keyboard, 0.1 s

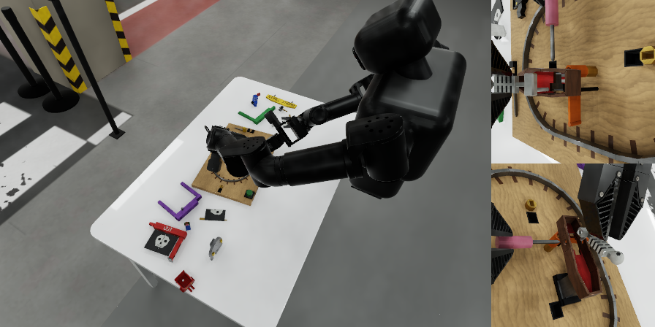R 23 1017 872, -78 63 -6, 32 47 82, 12. L -54 972 915, 22 72 65, -94 -3 35, 15. Camera 1082, 0 78 63, 100 0 0

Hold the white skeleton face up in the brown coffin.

R> x12 L> d1 f2 x15
